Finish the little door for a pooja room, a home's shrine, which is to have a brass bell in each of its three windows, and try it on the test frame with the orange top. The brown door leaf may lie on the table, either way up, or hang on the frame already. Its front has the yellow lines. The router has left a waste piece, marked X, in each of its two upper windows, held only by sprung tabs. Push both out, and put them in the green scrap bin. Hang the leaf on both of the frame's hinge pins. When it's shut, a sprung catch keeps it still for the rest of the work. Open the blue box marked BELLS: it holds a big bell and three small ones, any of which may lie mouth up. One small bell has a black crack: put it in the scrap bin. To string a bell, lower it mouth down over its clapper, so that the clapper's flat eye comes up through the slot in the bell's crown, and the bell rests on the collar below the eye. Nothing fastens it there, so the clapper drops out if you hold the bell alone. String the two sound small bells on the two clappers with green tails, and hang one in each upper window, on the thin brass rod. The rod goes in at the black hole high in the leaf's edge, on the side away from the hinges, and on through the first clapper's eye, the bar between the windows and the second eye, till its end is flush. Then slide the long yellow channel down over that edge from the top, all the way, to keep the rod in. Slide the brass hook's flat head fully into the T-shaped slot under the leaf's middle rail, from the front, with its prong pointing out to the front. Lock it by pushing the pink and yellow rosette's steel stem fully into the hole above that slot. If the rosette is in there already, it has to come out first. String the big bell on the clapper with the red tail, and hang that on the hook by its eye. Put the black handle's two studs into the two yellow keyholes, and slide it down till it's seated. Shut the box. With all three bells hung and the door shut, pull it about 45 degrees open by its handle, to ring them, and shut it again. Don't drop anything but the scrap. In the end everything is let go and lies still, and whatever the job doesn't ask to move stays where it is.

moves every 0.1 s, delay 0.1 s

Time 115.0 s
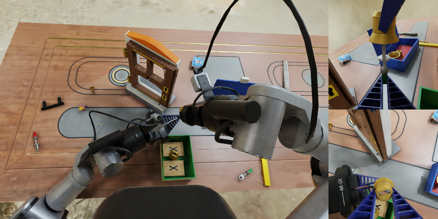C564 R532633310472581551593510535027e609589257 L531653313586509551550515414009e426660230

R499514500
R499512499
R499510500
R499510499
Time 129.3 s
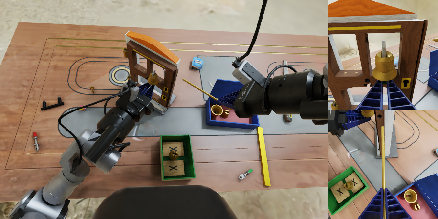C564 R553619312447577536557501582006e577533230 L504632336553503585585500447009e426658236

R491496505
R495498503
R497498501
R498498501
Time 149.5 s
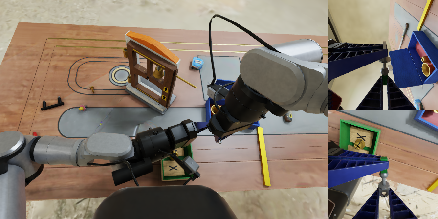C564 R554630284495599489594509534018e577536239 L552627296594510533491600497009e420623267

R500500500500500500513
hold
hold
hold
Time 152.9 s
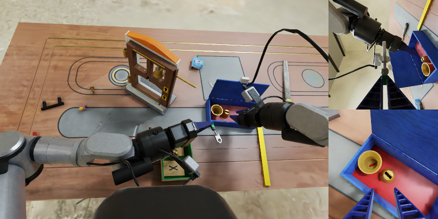C564 R589665322470583547585500552036e614566237 L552628297594510533491600497009e420623267

R501506504
R501505504502500501500
R502505504
R501505504
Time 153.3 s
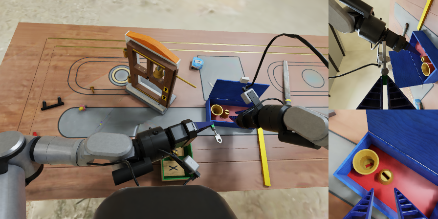C564 R589668323470582549585500552036e614568238 L552628297594510533491600497009e420623267

R501505504502500500500
R500503503
hold
R498498502
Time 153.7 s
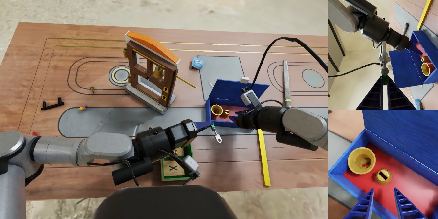C564 R590670324470581550585499552036e615569239 L552628297594510533491600497009e420623267

R498498502
R499499501
R499499501
R499499501
R499499501
R499499501
R499498502
R499499501
R499499501
hold
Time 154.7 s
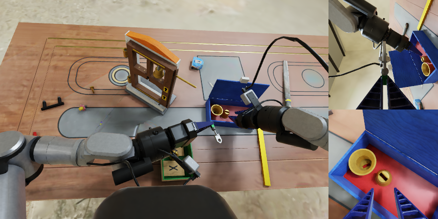C564 R590669324470581550585500552036e615569239 L552628297594510533491600497009e420623267

hold
R497506504
R495511508
R496512508
R498508505
R498506504
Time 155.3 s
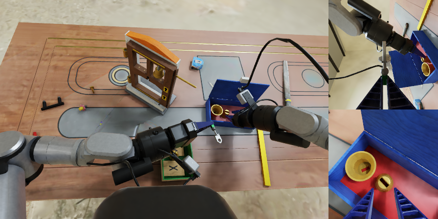C564 R588673326470581550585500552036e613570243 L552628297594510533491600497009e420623267

R498505505
R498505505
R498505505
R498506505
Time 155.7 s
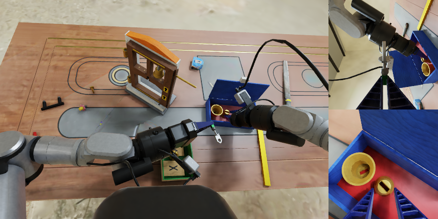C564 R587676328470581550585500552036e612571246 L552628297594510533491600497009e420623267

R498505504
R499503503
R499501502499500500464
R500500502500500500464
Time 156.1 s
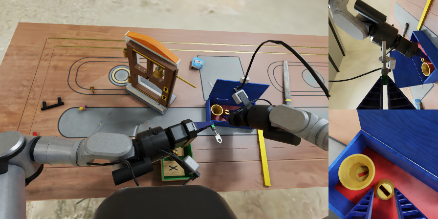C564 R587677329470581550585500552031e612572247 L552628297594510533491600497009e420623267

R500500501500500500474
R500500500500500500474
R500500500500500500474
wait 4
L498504501493499498492
L496507502486498495492
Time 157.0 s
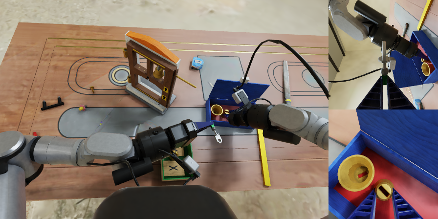C564 R587677329470581549585500553027e611572248 L552628297594510533492599493009e420624266

L495508503483498493492
L496508502483499493492
L496508502483499493492
L496508502483498493492
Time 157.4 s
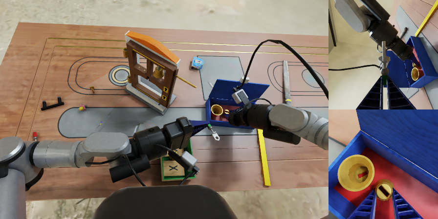C564 R587677329470581549585500553027e611572248 L550631298594509533500596472009e419628264

L496508503484498493492
L497508502484499493492
R500485497 L496508503483499494492
R500470494 L496507502483498494492
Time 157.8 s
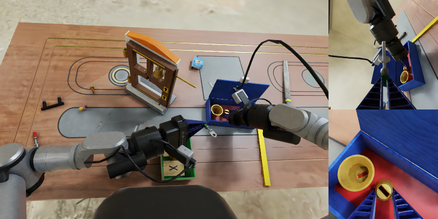C564 R586675329470581549585500552027e612571246 L548635299594508533511584447009e418633261

R497465490500499500490 L496507503484498493492
R494468487500497500490 L496508502484499493492
R496480491 L498506502490499496492
R490484489501495501490 L498504502492499497492
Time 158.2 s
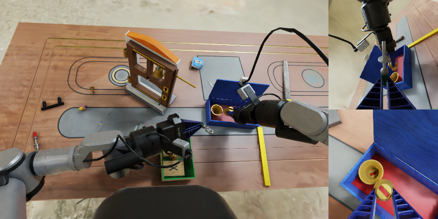C564 R585663326468581549584500554027e613566239 L546637300594508533518572433009e417635258

R483482483501492501490 L498504501490499496492
R478478482502491502490 L497505502489499496492
R485485488502494501490 L498504501493499497492
R485486488501493501490 L498503501493499497492
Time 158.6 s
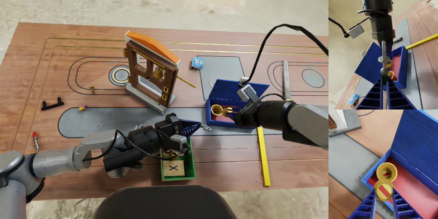C564 R578655321462579548578499563027e616566231 L545639301594508533522562425009e416636257

R481481483501491501490 L498504501490499496492
R477477482502490502490 L498505502490499495492
R484485487502493501490 L499504501493500497492
R487486488501494500490 L499504501492500497492
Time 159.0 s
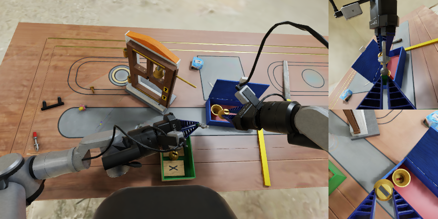C564 R571647315455577545570499572027e617566226 L544640302594507534526551418009e416638256

R482482484501492501490 L498504501491499496492
R479477482502491501490 L497506502490499496492
R487487487501494500490 L499503501493499497492
R486487487501493501490 L498503501493499497492
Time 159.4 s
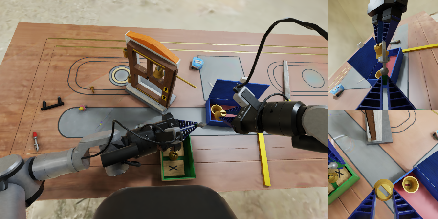C564 R563639309450576542562497579027e615560222 L544642302594506534529540413009e416639255

R482482483501491501490 L498505501490499496492
R480479483501491501490 L498505501490499496492
R486486488501494501490 L498504501493499497492
R489489489501495501490 L498503501494500497492
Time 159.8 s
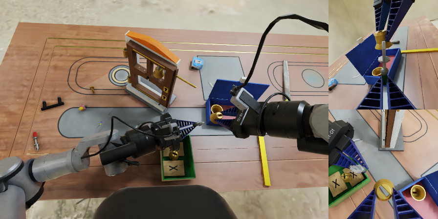C564 R556632304444574537552497585027e614558219 L543644303594506534531528409009e415640254

R490490489500495500490 L499503501494500497492
R490490491500496500490 L499504501495500498492
R491490493501496500490 L499503500495500498492
R492492494501496500490 L499503500496499499492
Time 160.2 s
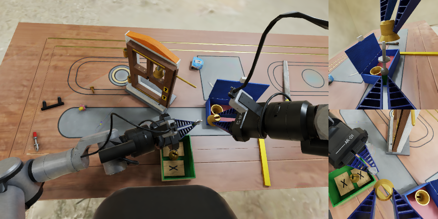C564 R552627300441574533546496589027e613557217 L542645303594505534533519407009e415640253

R493494495501497501490 L499502500497499499492
R494494496 L500501499497500499492
R496496496500498500490 L501501499497500499492
R497497495 L500501500
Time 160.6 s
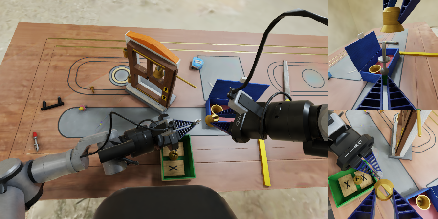C564 R550625298440573532543495590027e613556216 L542645303594506535533516407009e415640253

R495495497501498500490 L500501500497500499492
R496496497
R498498498
hold
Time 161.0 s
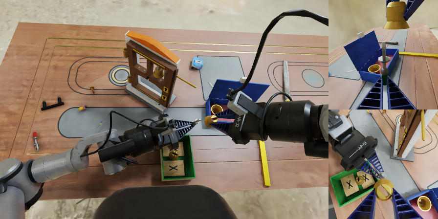C564 R549623297439573532541495591027e613556216 L542645303594506535534513407009e415640253

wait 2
R489503504
R479505509501501501490
R484502506
R491506503
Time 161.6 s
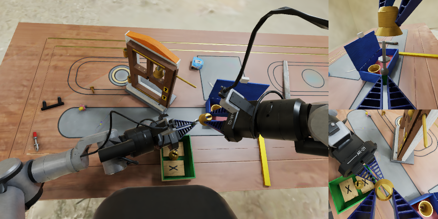C564 R544625299439572533542495591027e614558219 L542646303594506535534513407009e415640253

R492511504
R493514502
R496513501
R498510501
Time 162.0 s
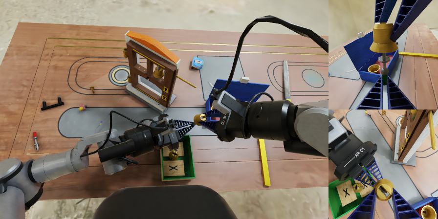C564 R542630300439572533542494591027e614559222 L542646303594506535534513407009e415640253

R498508501
R498507501
R498506501
R498506501
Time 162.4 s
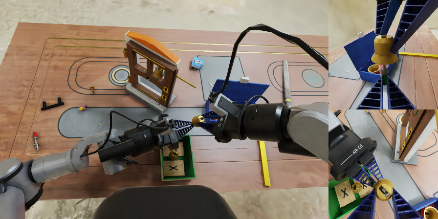C564 R541633301439572533542495591027e615560224 L542646303594506535534513407009e415640253

R498506501e498498502
R498506500e498498502
R499504500
hold
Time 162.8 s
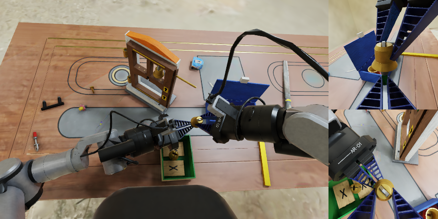C564 R541635301439572533542495590027e615560225 L542646303594506535534513407009e415640253

hold
hold
R499502500
R499505501
R499505501500501501490
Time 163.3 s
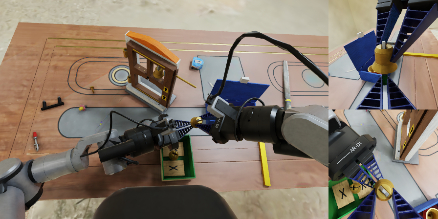C564 R541636301439572533542494591027e615560225 L542646303594506535534513407009e415640253

R499505500
R500507500
R500507500498500500490
R499503500499500500516
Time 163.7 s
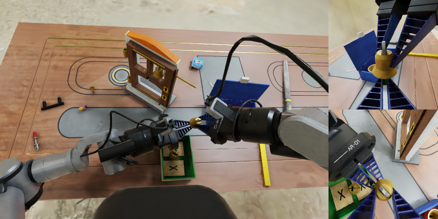C564 R540638301439572533542495590027e615561226 L542646303594506535534513407009e415640253

R500501500500500500516
R501500500500500500513
R502502499
R502502499
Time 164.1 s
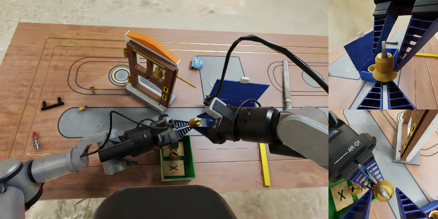C564 R540638301438572533542495591041e615562227 L542646303594506535534513407009e415640253

R502502500
R502502500
hold
hold
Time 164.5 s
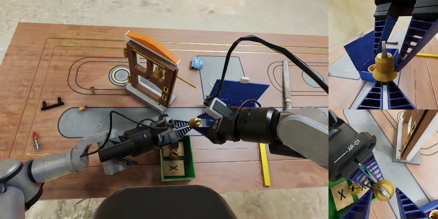C564 R540638301438572533542495590041e615561226 L542646303594506535534513407009e415640253

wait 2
R510490495
R519479491
R515482494
R509487503500504506500 L493499504500498499492
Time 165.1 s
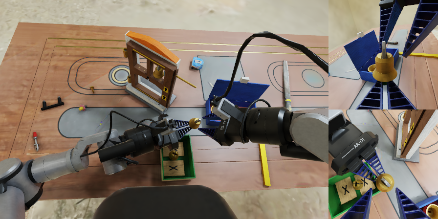C564 R544634299438572532542495591041e615561222 L542646303594506535534513407009e414640253

R504489505498505511500 L487497507500496499492
R503491509498505512491 L477496513499493499492
R500494509499504512491 L471494518499491499492
R499496509498505511495 L469495519499491499492
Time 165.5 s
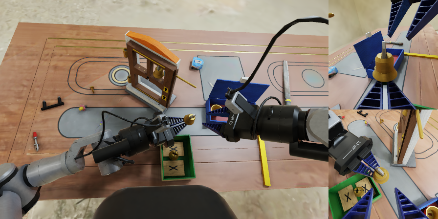C564 R545629301430562535546503589036e616562219 L535644307591505541540511409009e412642249

R499496510498505511494 L470494518499491498492
R499495510499504511494 L469494519499490498492
R500496509499505511500 L470494518499490498492
R499496510499505511493 L470494518499490499492
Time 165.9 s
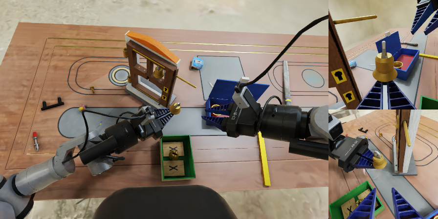C564 R544626305423551538550512586028e618566220 L523641315585503553552509415009e408644243

R499497510498505511494 L469494519499490499492
R499496510498504511500 L470494520499491498492
R500496509498504511494 L471495520499491498492
R499496509498504511494 L470495521499490499492
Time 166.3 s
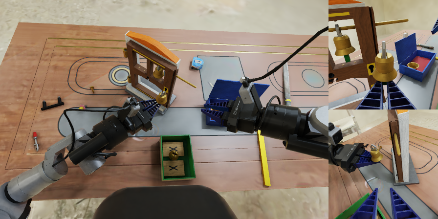C564 R543624309418538542552522582021e620569222 L511638323577501564564506423009e406645237

R499497508498504510500 L472494521499490499492
R499497508498504511494 L474493522499491498492
R499496509498505511494 L474494524499491498492
R499497509498505510500 L473495524499490499492
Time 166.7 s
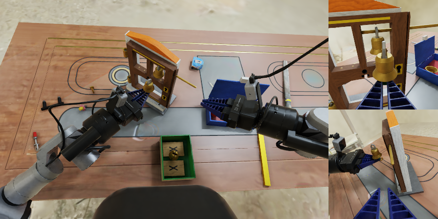C564 R542621313415525546552532579013e621572224 L500635332568500574573504432009e406647235

R499498508499504509500 L479495523499491499492
R500499506499503508500 L485496522499493499492
R501500505498502507500 L490497519499495499492
R501500504498502506500 L492497515499496499492e510505504
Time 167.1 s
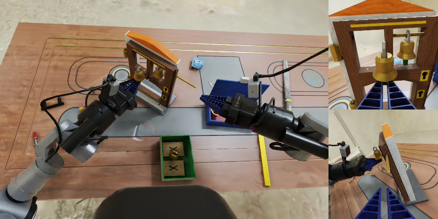C564 R541619316415514550551540576011e622575226 L492632342558500581581501442009e409648237

R500500503499502504500 L493498512499496499492e509505503
R500501502499501503500 L494498510500497499492
R500502501 L496499507
R500500503499502504489 L498500503
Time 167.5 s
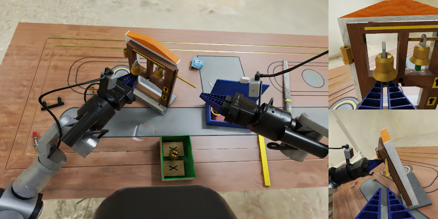C564 R541618317415510551550542575011e622577227 L490632345555500583583500445009e411649238

R500498505499503507489
R499500505498503508500
R499500505498503508500
R500500504498502506500
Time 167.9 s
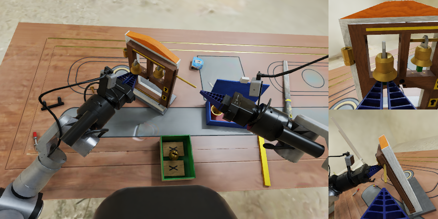C564 R541617319416502554549547573000e622579228 L489631346555500583583500445009e411649238

R500502502
R501502501
R501502500
R502502500
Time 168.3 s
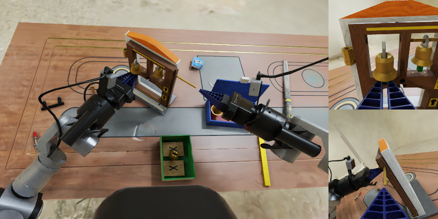C564 R541617320417499555548550572000e622581229 L489632346555500583583500445009e411649238

R501502500
R501502500
R501502500
R501502500
R501502500
R501502500
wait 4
R499500501 L505500508499499501492
R498500502 L511500516
R497499502 L513498517
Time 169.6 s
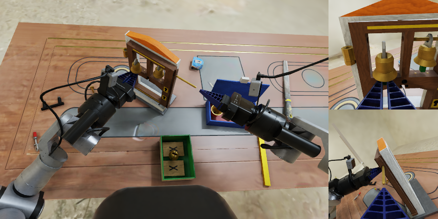C564 R541617320417500556548551572000e622581229 L491632349554501584584500446009e413649241

R496498502 L511499516
R496498502 L507498509
R496498502 L503498502
R492497504
